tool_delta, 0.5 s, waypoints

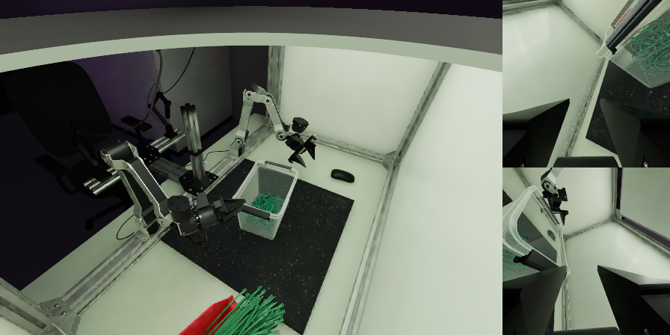R -32 583 508, 90 -1 43, 15 -93 -34, 50. L 252 664 828, 24 10 -97, -59 81 -6, 51. Camera 820, 0 64 76, 100 0 0

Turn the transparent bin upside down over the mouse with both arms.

R470452516508531463501 L584548466498536561499
